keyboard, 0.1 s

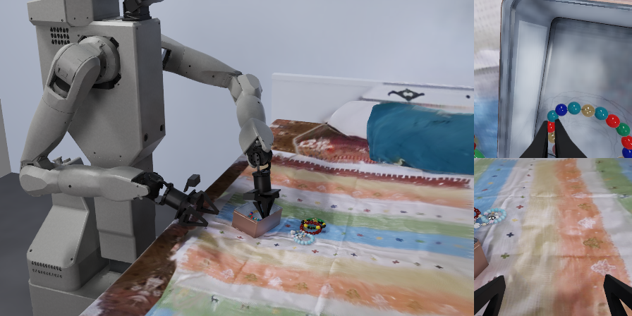R -83 751 1531, 88 36 -30, -33 1 -94, 89. L 97 834 1705, 9 97 -22, -86 19 47, 6. Camera 880, 0 34 94, 100 0 0

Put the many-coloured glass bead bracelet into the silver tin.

L> d1 f2 s1 x6
